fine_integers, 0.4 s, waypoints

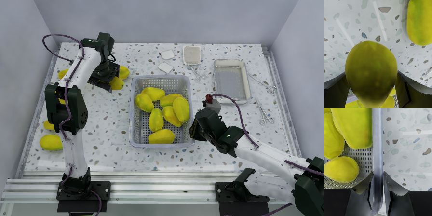R 222 -119 96, 65 26 -71, 2 -94 -33, 14. L 426 223 127, 18 14 -97, 94 -32 12, 66. Camera -159 7 962, 49 0 -87, 1 -100 0
22155,-11919,9640,-26376,1446,-9852,1440,42569,22334,12657,-25119,-18304,-3574,6628

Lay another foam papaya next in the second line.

22168,-11913,9637,-26376,1447,-9852,0,44612,31758,8510,-21789,-20878,-5426,3560
